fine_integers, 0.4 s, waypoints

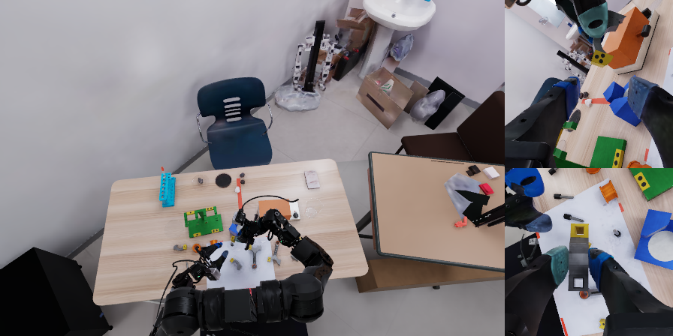R 255 13 180, -6 68 -73, 88 -31 -36, 16. L 226 73 167, 59 -81 -2, -51 -36 -78, 40. Camera -42 -37 1251, 50 -3 -87, -11 -99 -2
25503,1269,18036,-20814,-12745,-4245,1554,22571,7288,16672,13409,-17671,21833,3967

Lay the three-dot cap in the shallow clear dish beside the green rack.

25572,1120,18130,-20853,-12781,-4271,0,25203,3476,16310,10127,-20944,21267,3925
